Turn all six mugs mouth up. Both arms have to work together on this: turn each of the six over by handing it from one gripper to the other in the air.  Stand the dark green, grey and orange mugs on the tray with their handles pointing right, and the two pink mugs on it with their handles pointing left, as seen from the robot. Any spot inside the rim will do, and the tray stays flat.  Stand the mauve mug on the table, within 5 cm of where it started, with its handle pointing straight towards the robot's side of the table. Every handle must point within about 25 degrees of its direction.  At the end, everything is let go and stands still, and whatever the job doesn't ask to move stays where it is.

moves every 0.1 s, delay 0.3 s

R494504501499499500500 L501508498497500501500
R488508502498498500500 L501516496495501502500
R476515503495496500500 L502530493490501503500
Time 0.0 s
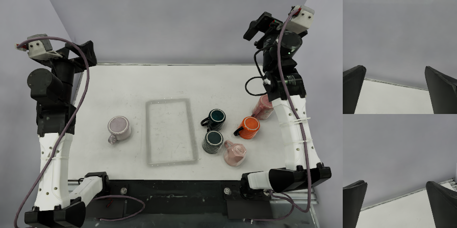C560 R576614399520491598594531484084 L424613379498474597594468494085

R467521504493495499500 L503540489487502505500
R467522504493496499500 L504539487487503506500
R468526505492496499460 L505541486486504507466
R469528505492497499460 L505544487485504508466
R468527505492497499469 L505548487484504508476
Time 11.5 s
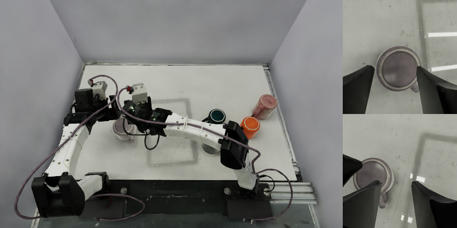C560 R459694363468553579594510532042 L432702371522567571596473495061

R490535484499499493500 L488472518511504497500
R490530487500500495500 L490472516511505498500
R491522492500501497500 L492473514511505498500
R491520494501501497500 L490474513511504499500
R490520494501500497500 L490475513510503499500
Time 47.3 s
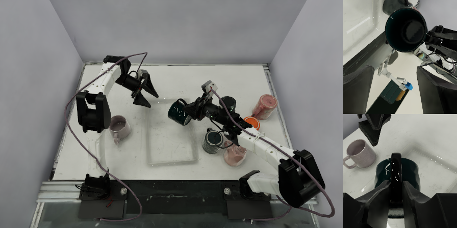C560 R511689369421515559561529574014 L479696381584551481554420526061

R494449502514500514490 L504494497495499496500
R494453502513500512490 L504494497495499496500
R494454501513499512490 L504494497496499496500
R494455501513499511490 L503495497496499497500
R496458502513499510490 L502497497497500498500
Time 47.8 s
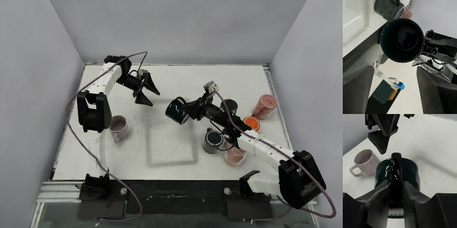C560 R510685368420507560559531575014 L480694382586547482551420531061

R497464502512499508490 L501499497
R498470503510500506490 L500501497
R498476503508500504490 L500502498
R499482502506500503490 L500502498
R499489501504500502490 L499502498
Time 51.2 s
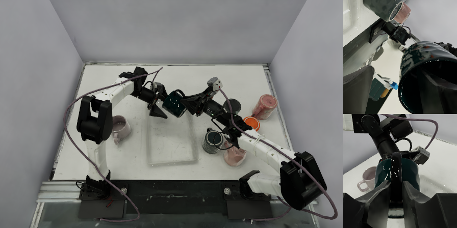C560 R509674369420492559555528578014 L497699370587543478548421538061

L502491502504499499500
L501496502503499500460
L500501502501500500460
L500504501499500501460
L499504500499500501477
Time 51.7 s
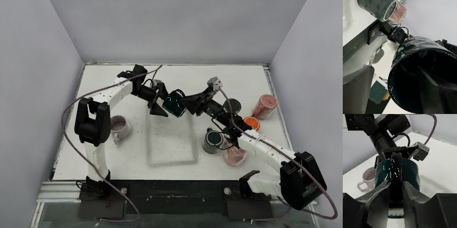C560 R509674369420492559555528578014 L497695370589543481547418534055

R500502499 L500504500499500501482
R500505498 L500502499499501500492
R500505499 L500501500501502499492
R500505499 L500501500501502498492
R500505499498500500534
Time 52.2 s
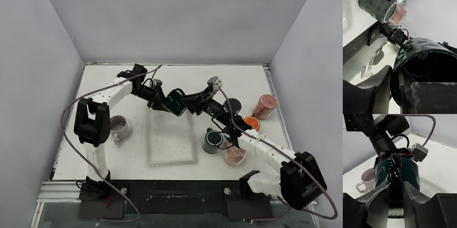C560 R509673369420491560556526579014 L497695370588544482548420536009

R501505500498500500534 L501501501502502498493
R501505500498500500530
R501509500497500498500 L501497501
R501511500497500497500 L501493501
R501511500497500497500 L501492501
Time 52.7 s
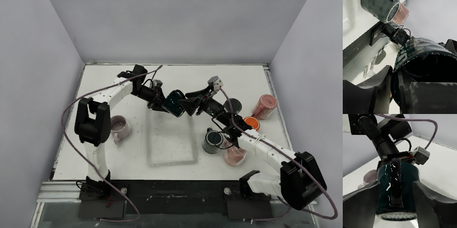C560 R508671369420489559554527579046 L497697370587545481548419533008

R501512500497500497500 L501493501
R506507497497500497500 L498493502
R512502494497500497500 L495494504
R522498491496504498500 L491496509499498502493
R531493489495507499500 L488499512500498505493
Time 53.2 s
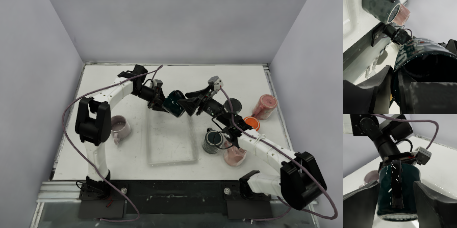C560 R508671369420489559554528579047 L497697370588545481548418532008

R533501489491512498494 L485505515502497509493
R532517493486517497494 L483512518503495514493
R531533499481521496500 L484517517504495518493
R532542503478524495500 L486520516505495520493
R532543505478525495500 L487520515506495522493
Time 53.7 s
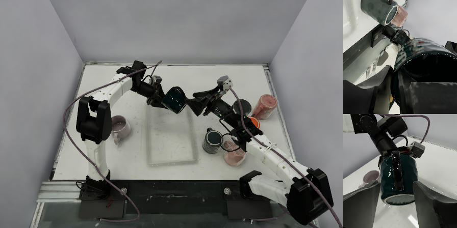C560 R516666366424491565560529574044 L496695374587547483550419531008

R532540504479526496500 L487521513507495522493
R533537503480526496500 L489520512507495523493
R534534503481527496500 L489520512507494523493
R534531502482527496500 L490519512507494523493
R534526502483527497500 L491518512507494522493
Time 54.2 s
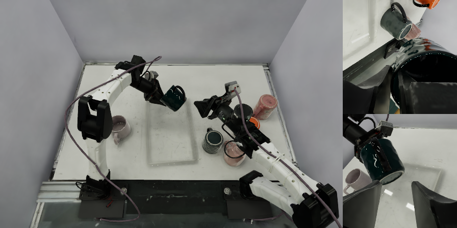C560 R527676367445509583578540548042 L492698380576564492563428527008

R535520501485527497500 L489518513507493523493
R535516501486527497500 L488517514507493523493
R534518500486527497500 L487518515507492523493
R534521499485528496500 L487518515508492523493
R534524497485528496500 L487518516508492523493
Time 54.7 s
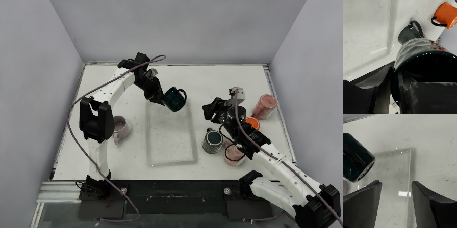C560 R538687367473530591590542513042 L491702383561579501577441523008

R535523496486528495500 L487517516509492524493
R536522495487528495500 L488516518510492524493
R536522494487528495500 L487516518511492524493
R535521493487529495500 L485515518511491524493
R536521492487529494500 L484514519511491524493
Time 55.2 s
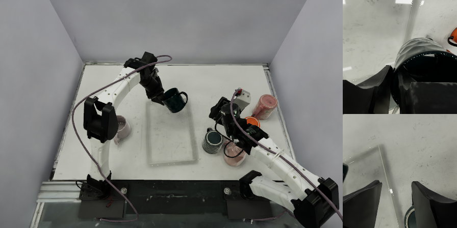C560 R549695367502547588590537478042 L490707386542590510587457522008

R537521490488529493500 L483513520512490524493
R539521489488530493500 L483513521513491523493
R541521488489530492500 L484513520514491523493
R541519487489530492500 L486513522514491523493
R539518486489529491500 L491513523515491521493
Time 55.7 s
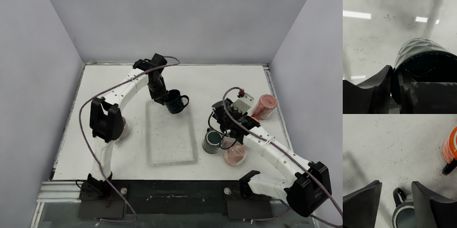C560 R557703366530560574580526447042 L489711389521596520594475522008

R537515486490527491500 L494512524515491519493
R532511487492522492500 L493509521514491516493
R528508487494519492500 L494506522515492514493
R525504488495516492500 L495503523515492512493
R522502490495514492500 L496501524515493510493
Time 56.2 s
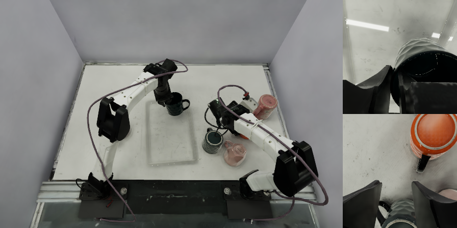C560 R568712364554567551560512421042 L490717391502596527597491523008

R521501490495512492500 L497501523515493509493
R521500491495510492500 L496501522514493509493
R520500490495510492500 L496500522514493509493
R520501491495509492500 L496501521514493509493
R518499492496508493500 L496500521514494508493
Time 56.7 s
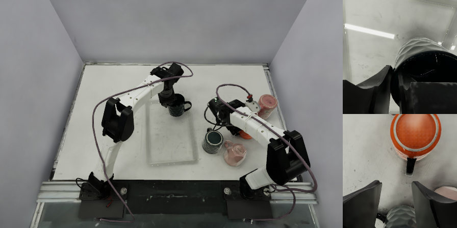C560 R572716362563568538547507412042 L492720392495594533597496525008

R516497492496506493500 L494497520513494507493
R513495494497504493500 L492496520512494507493
R511495494497502493500 L490496519511494507493
R511495494497502494500 L489496519511495507493
R511495494497501494500 L489495518511495506493
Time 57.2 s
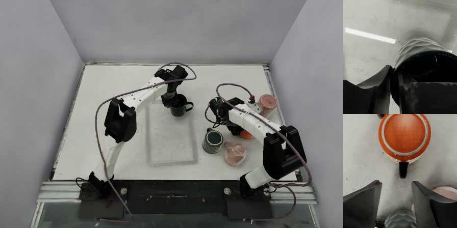C560 R575718361566568531539504408042 L494722393492593536597498526008

R510495495497501494500 L489494518511495506493
R507497496498501496500 L490495516510495506493
R504498498 L490496512508496506493
R502499499 L490497509506497505493
L492497505504498504493
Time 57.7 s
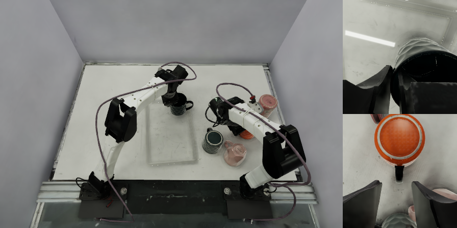C560 R577717360570566529538500407042 L494722395491591539596498527008

L493499502502499503493
L495499500
L496500498
L498499498
L498499498
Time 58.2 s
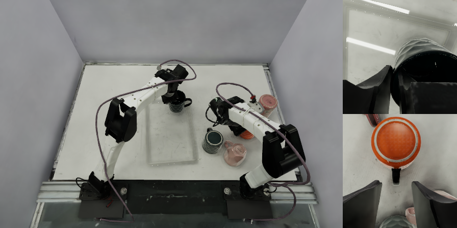C560 R578716359571565528537499407042 L492721398486588545595500530008

L499498499
L500498499
L500498498
L500498498
L500498498
L500498499
L500498499
L500498499
L500498499
L500498499
R502506502 L500504498501499500493
R505512503 L501509497502497500493
R505526502 L501514497503496501493
R505539499 L503515502505495500493
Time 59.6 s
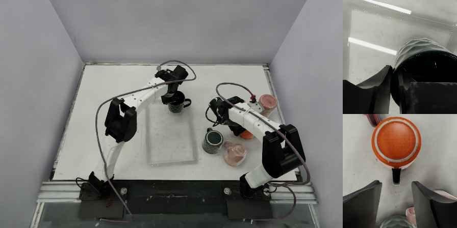C560 R578716360571565528537499407042 L491722398485588544595501530008

R507543497497499499500 L505510506507495499493
R510539500 L505506509508495498493
R509526502 L503501510507495498493
R507519502 L503499510506495499493
R504513499 L502499508505496499493
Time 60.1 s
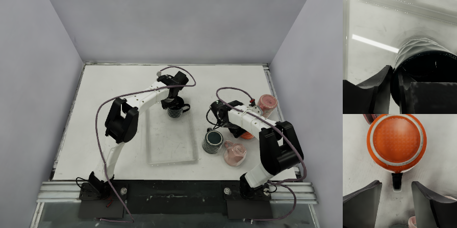C560 R580725361571565527536500407042 L491729394482589542595504532008

R504512496497498499500 L502499507505497499493
R504511493496498498500 L502499507505497500493
R504510492496499498500 L502500506504498500493
R504510491496499498500 L502499506504498500493
R504510491496499498500 L502499506504498500493
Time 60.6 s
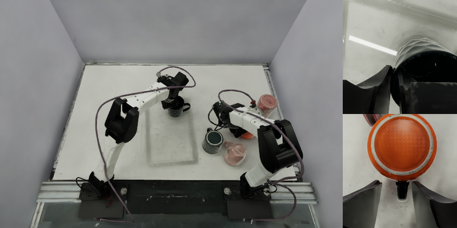C560 R581729363570565529536503407042 L491729395482588544594503534008

R504509491496499498500 L501500505504498500493
R504508492496499498500 L501500504
R502504496498500499460 L500501502501499500523
R502501499499500500460 L500500501500499500523
R501500500500500500473 L499500500500500500520
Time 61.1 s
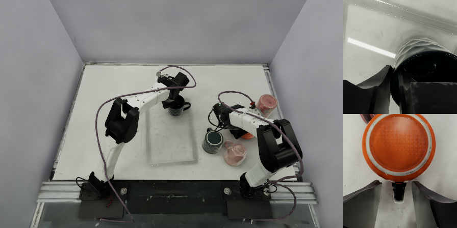C560 R582731362571565528537500407042 L491729396481587546593501536008

R501500499500500500486 L498502497
R500500499500500500486 L498502497
R500500499500500500486 L497504496497501501500
L497505496497501501500
R500494499 L497496496497501501500
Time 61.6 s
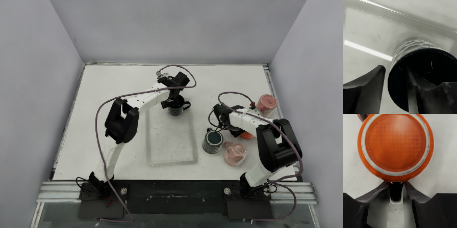C560 R582731362571565528537499407015 L492728398482585549593499537029

R500488499 L498488496497501501500
R497477495500499502490 L500472495498501499500
R493465492502499505490 L504457496500501496500
R483457488504498512490 L507456492502501490532
R474452490507497518490 L509459488503501485532
R465453501507497523490 L511470485504502481523
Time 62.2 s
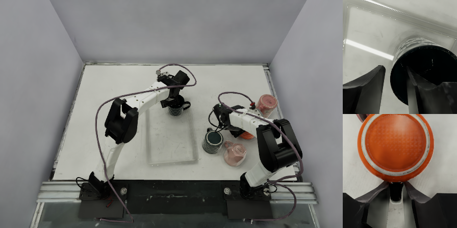C560 R582731360570566527537498407015 L492725397481586548593500537029

R458457510505497526490 L514482486504502479500
R466468513503498521490 L516495492502502483500
R466472520502498521490 L518499496503501483500
R467474523500499521490 L520500498503501483500
R468474526500499520490 L516501496503501485500
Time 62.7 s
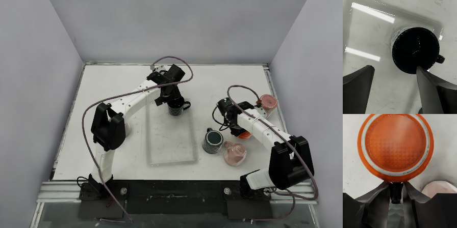C560 R575719358554578530539508408015 L492709393494584554592483536061

R466473531500499522490 L517494496504502483500
R464473531500498525490 L518491497506502481500
R471476525500498521490 L516494497504502484500
R468475524500498523490 L517493497505502483500
R465474522499497525490 L518492497505503482500
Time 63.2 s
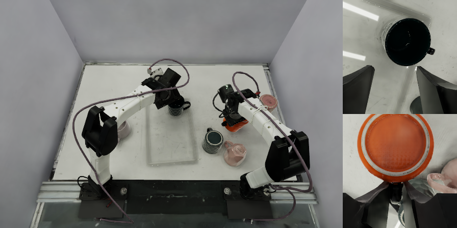C560 R564713365535589528537514408015 L494709390506582558589469535061

R460470523498496529490 L516494493505503480500
R458467523498495532490 L516490492506503479500
R457464518497494533490 L516487494507503478500
R456462514496494533490 L516486495508504478500
R456461510496493534490 L515486494508504478500
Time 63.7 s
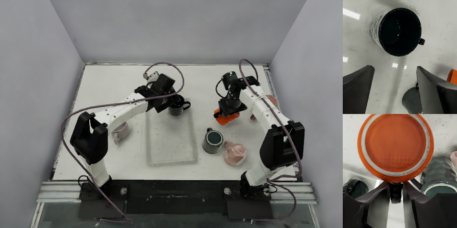C560 R556708373511597523533518407015 L496707386519576562583454532061

R457460508496493534490 L513487494508504478500
R460460504495492535490 L512485493507504478500
R462458502495492535490 L511484494508504479500
R464458498496491536490 L509483493508504479500
R464457494496490537490 L507483492508504479500
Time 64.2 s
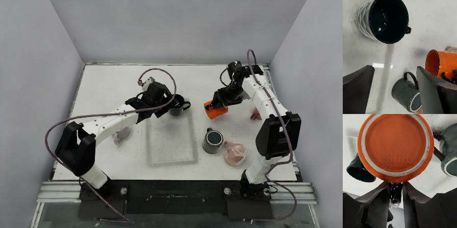C560 R545702378480597514530520407015 L497704380534566567572436526061

R465455490496490537490 L506483491508505479500
R465453490496489538490 L505482491508505480500
R465451489496490538490 L505481490508505480500
R467450490497490537490 L505482490507505481500
R471452492498492533490 L505484493506505484500
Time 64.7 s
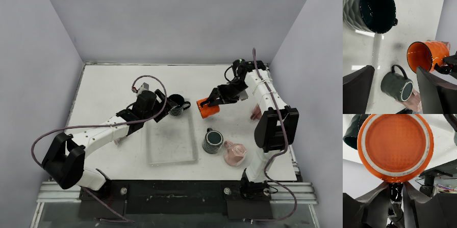C560 R538697377451587502531519407015 L496700375546553571559421520061

R474453494499494530490 L505486494506505486500
R477454496499495528490 L505488495505505488500
R479455497499496526490 L504491494504505489500
R480456498499497525490 L504491495504505490500
R482458498499498523490 L504492496504505491500
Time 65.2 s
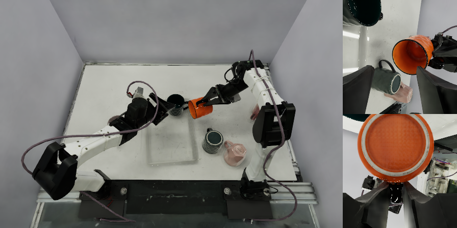C560 R532692374431572491535522409015 L495696371555539574546412513061

R482458498499498523490 L504493495504505491500
R482457498499498524490 L503493495503505491500
R483459499499499522490 L503494496503504493500
R485461499499500519490 L504494498502504494500
R487462500500500517490 L505496499502504496500
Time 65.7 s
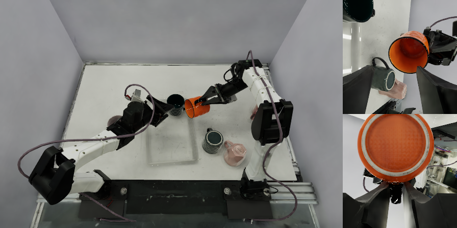C560 R529689373424563486536524410015 L495694368559532574539408509061

R487463500500501516490 L505498500501504496500
R488464500500501516490 L505500499501504497500
R488466500499501516490 L505501499501504497500
R489467500500501515490 L504502500500503498500
R490473500499501513490 L503503501
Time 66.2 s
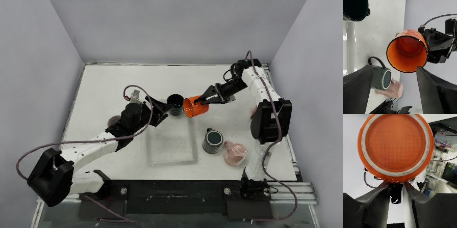C560 R528687373421560485536526410015 L494692368560529574535407508061

R492480500499501511490 L502504501
R494485500499501509490 L501504501
R496489500499501507490 L501502500
R497492500500500505490
R498495500
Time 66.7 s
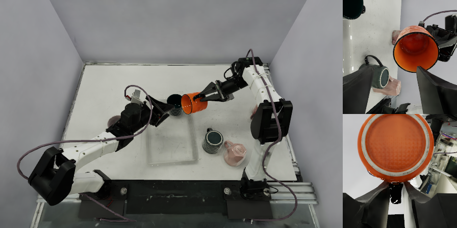C560 R527681373416553486533528410015 L495692368563527573533406506061

R499498500
hold
hold
hold
hold
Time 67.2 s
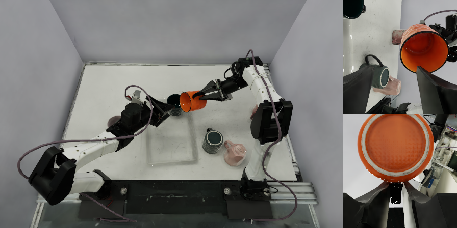C560 R526679373413548486531529410015 L496692368564527572533406506061

L500498502500500501500
L501494502501501500500
L504492504
L507489507
L514491510
L519493512
L525497513
L528498514503501499500
L530493516505500498500
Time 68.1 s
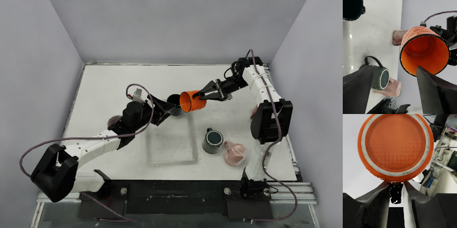C560 R526678374413548486531530410015 L497693370563528572534406507061

L530489518506499497500
L527486517506498496500
L524485516506498496500
L517485513505498496500
L513484511505498496500
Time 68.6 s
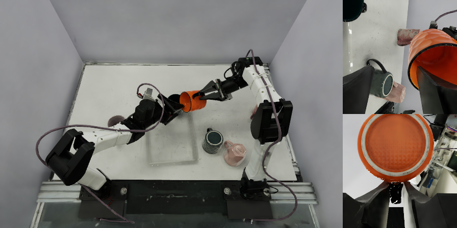C560 R526678373413548486531530410015 L507699373564532570537407509061

L509483508505498496500
L508482507505499496500
L507483506505499497500
L506483506504499497500
L506484505504499497500
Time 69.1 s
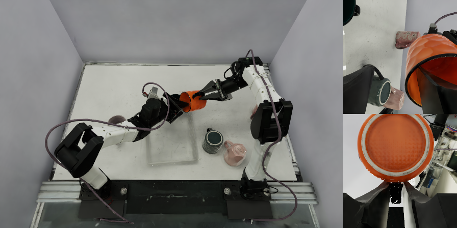C560 R526679373413548486531530410015 L511700376564531571536407508061

L506484505504499497500
L505487504503499498500
L503492502
L501497501501500500460
L499501500500500500460
